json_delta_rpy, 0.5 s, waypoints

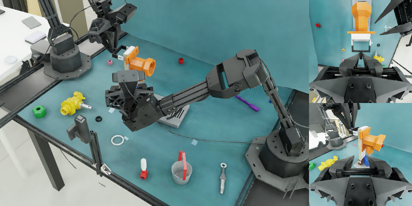R -92 53 164, 76 64 -16, 64 -76 1, 47. L -24 169 229, 4 -21 -98, -99 -14 -1, 9. Camera -682 -439 796, 61 40 -69, 55 -84 0

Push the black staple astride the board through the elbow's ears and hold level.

{"right": {"position": {"x": -0.1, "y": -0.2, "z": 0.2}, "rotation": {"roll": 0.0, "pitch": 0.0, "yaw": 0.1}, "grip": 0.71}, "left": {"position": {"x": 1.1, "y": -7.5, "z": 1.2}, "rotation": {"roll": -0.2, "pitch": 0.1, "yaw": 0.0}, "grip": 0.00}}
